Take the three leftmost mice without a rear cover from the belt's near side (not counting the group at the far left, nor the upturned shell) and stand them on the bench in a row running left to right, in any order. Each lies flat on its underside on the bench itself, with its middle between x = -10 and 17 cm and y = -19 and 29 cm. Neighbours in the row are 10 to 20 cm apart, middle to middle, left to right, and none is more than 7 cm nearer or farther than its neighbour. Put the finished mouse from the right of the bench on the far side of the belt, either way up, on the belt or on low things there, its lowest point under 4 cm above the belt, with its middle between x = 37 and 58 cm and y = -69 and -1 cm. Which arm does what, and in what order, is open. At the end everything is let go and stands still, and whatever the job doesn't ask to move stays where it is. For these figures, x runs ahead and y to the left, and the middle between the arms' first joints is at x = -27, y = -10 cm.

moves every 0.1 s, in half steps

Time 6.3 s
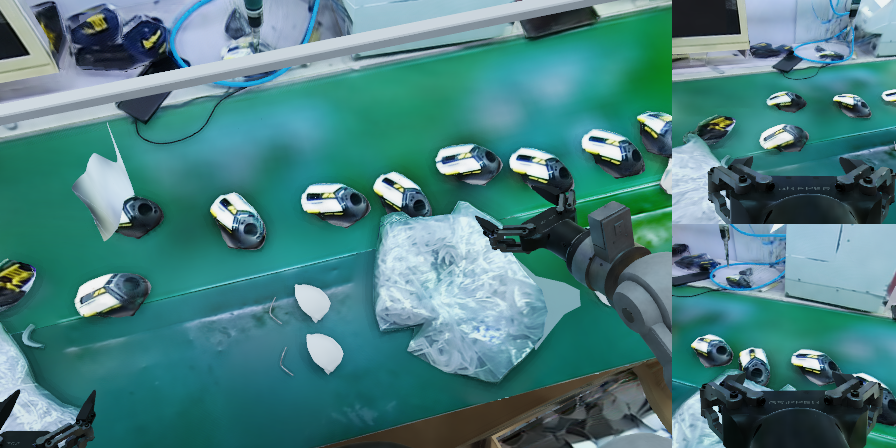C566 R560710355462556574589500546103e632661219 L403713279500558581600497502102e441661139

R509504496 L501504515
R519510490 L503510530
R537520482498506500500e517454479 L505516548494496501500e440526529
R549526477496508499500e519444474 L507520559490492500500e422536541
R564534466495514497500 L514514563488492497500
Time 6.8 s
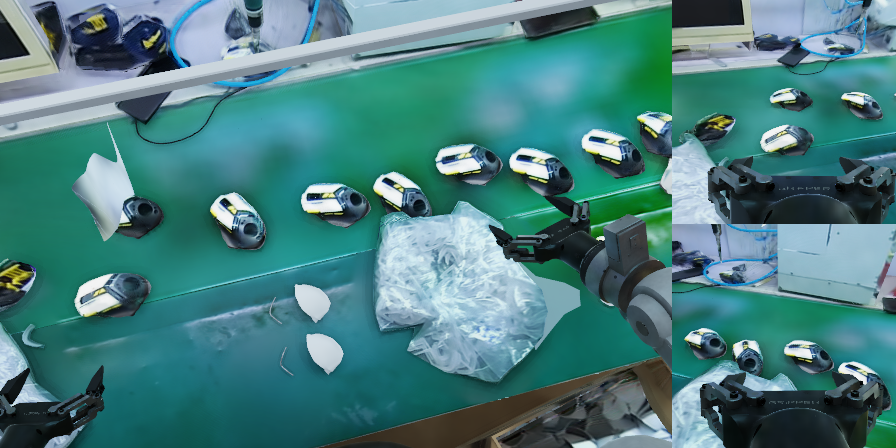C566 R567713351465556575591500542103e634655214 L403717289496563578600497508102e428665146

R572536464495522497500 L513514559488490497500
R575538462492526498500e490474448 L511516548485490501500
R572534464492526498500e496466458 L512516544484488498500e359464582
R573536460493526496500 L509514547486486499500e382484598
R571536459492526498500 L506514551486484499500
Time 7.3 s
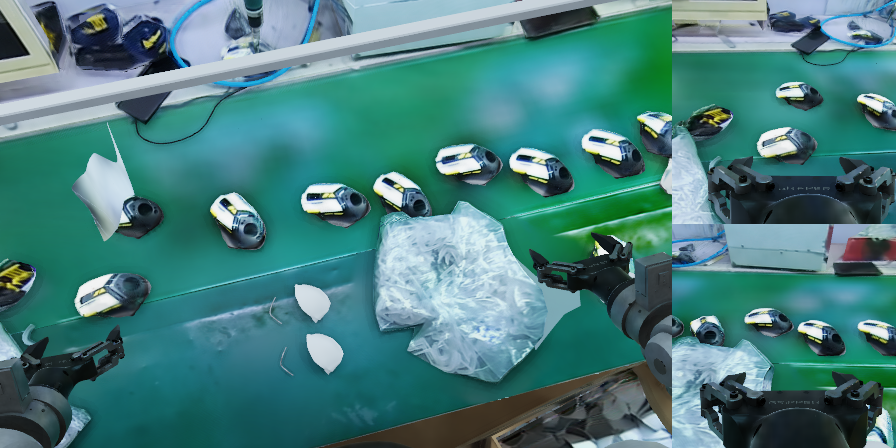C566 R586723342484561577598500521103e630650202 L406720301488573568598496522102e394660165

R571534461492526500500e488480464 L506520553484480496500
R574534464492528500500e492476471 L505518559487478495500e459548622
R575536460492526498500 L505520565487474495500e481564631
R573536460492526500500 L504520571485470494500
R575536462494526501500 L510524578486464490500
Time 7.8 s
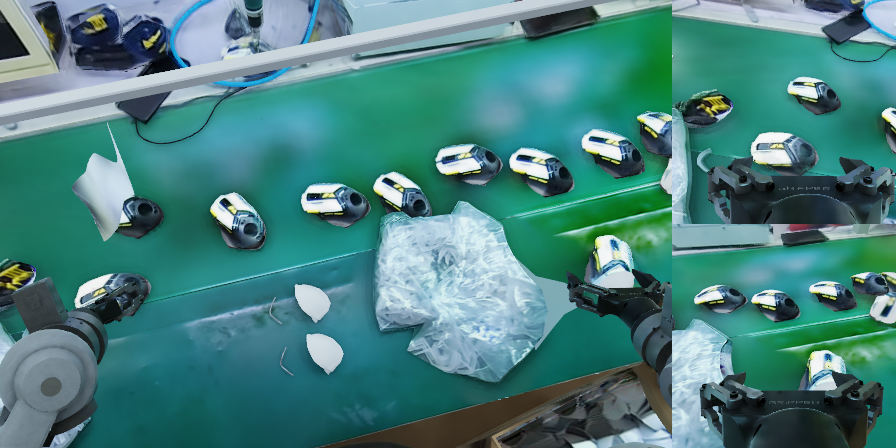C566 R603730334500566575600501500103e626648194 L408725313479581554590495543102e389675194

R577536463494526501500e494484482 L507526584488458489500e538568651
R568532465494518501500e504474491 L507528582489454487500e490498654
R559528469496510499500 L502528579490450489500
R544520478 L497526571492448492500
R533518481 L486526567491448494500
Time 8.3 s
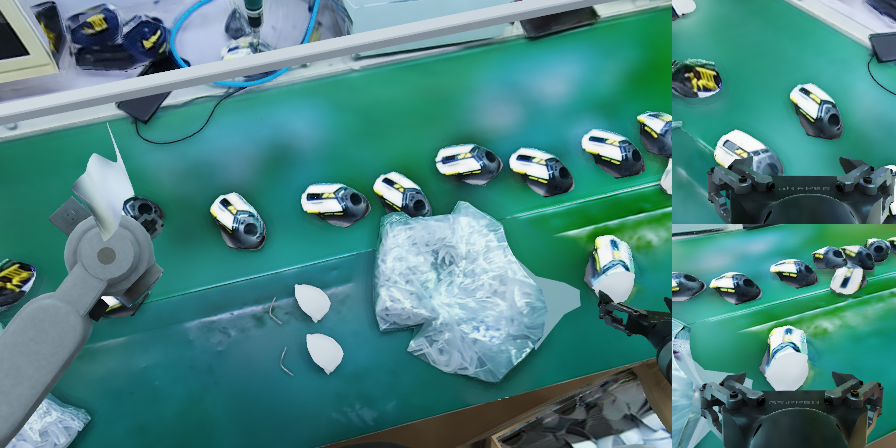C566 R619738327509568572599502486103e625645190 L415731335470589534560490580102e386669237

R518508492 L488524567496446493500
R509504496e507490504 L493524566498442491500
Re509490506 L495526573499442494500e539454612
L493526583499444496500e559472606
L491522572500464498500
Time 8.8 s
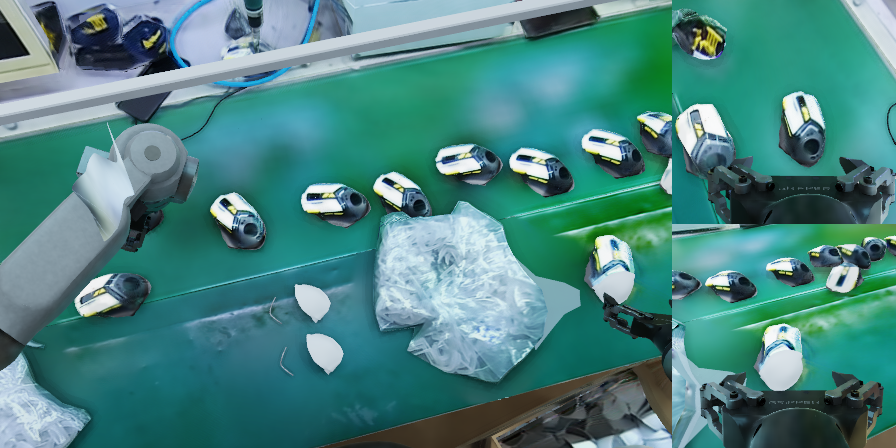C566 R620738326510568572599501486103e626643191 L418737354465592517516488598102e393657265

L489520555500482500500
L490514526498492500500
L495502511e503486513
L495498503e495486505
L493498503
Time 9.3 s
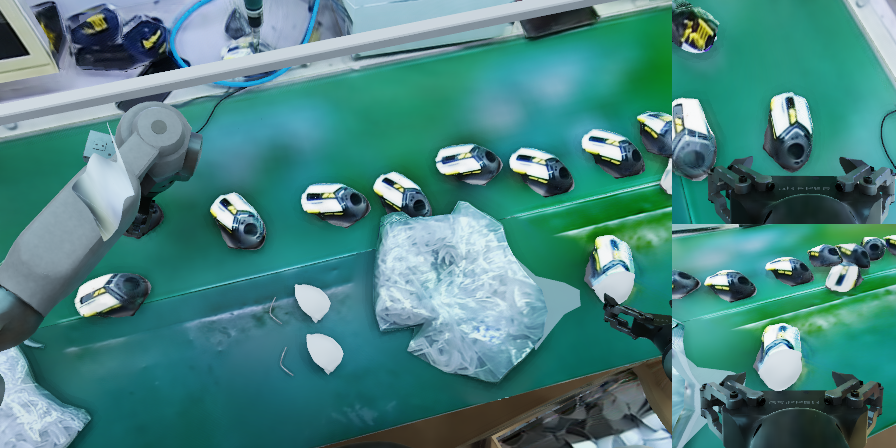C566 R620738326510568572599501485103e626643191 L418739360464592515511489599102e397656271

L496500499
L496500499
hold
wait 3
R495502521498502500500 L485510503
R492506543498504500500 L472518504
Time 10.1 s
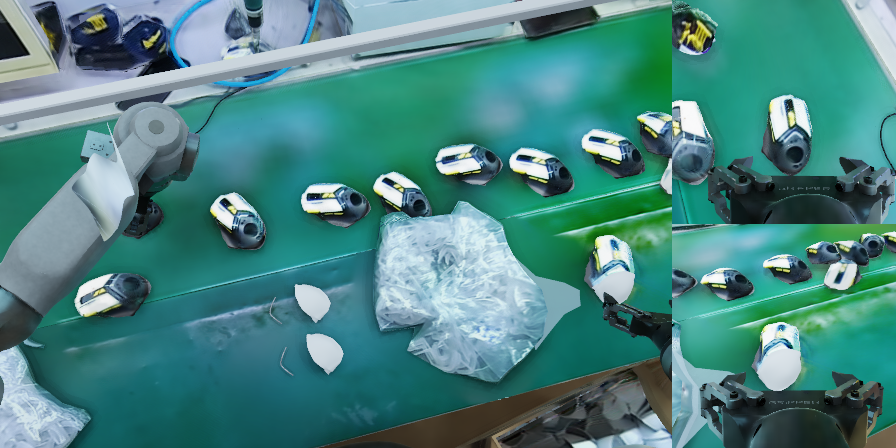C566 R620739328511569571599501484103e626645193 L416740360464592515511488599102e397656271

R487520571502508500500 L458538502500502500500
R489540582502512500500 L456554504e492498492
R491552564500506500500 L463556499e497498497
R498556543e511534556 L467546500
R505550522500500500483e510518537 L481534502500502500484
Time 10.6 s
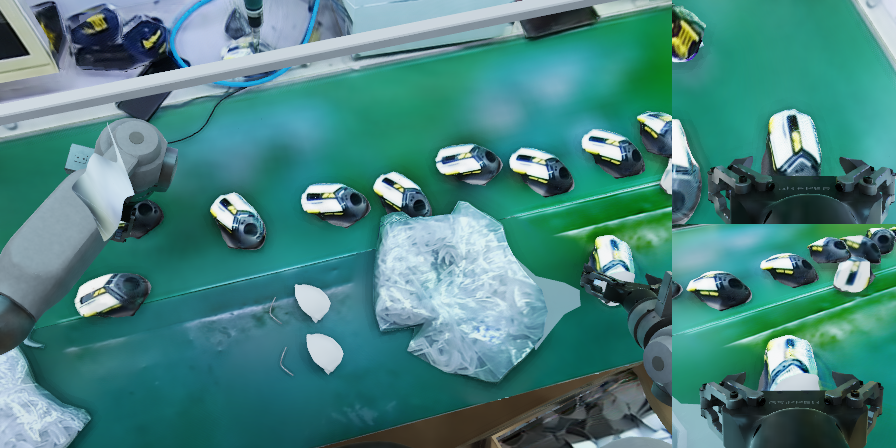C566 R619749342515569571598501479103e629657206 L407750362464592516512487598102e396657269

R503538515500500500483 L490532498498502500484
R500520508500500500460 L497518497498500500460
R499506504500500500460 L500508498500500500460
R499498504500500500460 L504504499500500500460e497488505
R499496504500500500460 L505502497500500500460e496484507
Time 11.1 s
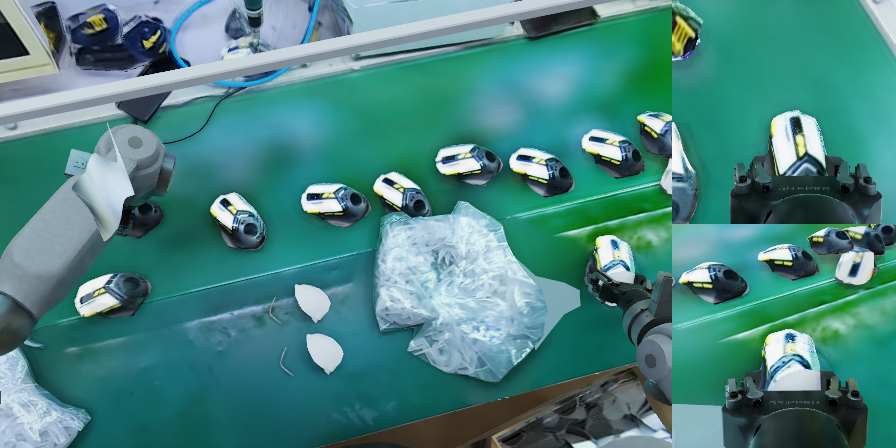C566 R620754343515569570598501478067e630659209 L405753362464592516512488599065e396657269

R499478504502500500460 L505484497498502500460
R499462504502500500460 L505468497498502500460
R500446502 L503446505
R500438502 L503436507
R499456504 L505458505
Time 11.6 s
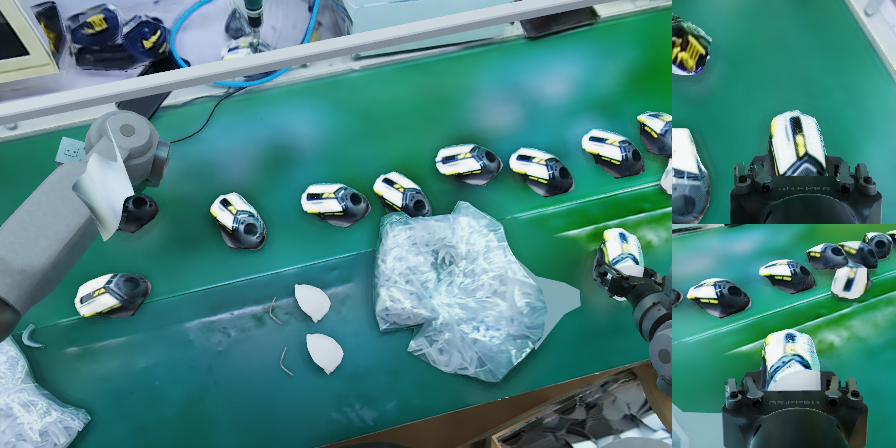C566 R620745343515569570598501478067e630656207 L405745361464592515512489599065e394653269

R499480506e508486502 L505484503
Re507490506 L504500499
hold
hold
hold
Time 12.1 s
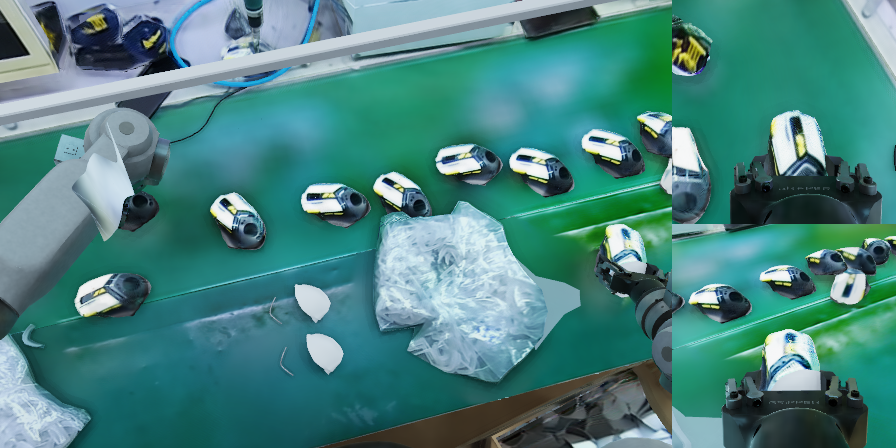C566 R620743344515569571598501478067e631655208 L406744361464592515513489599065e393652269

hold
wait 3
R492488517 L505494487
R486476534 L510488474500502500490
R466470574502496500490 L522488450500518500490
R453474602502494500490e532508608 L533490432500530500490
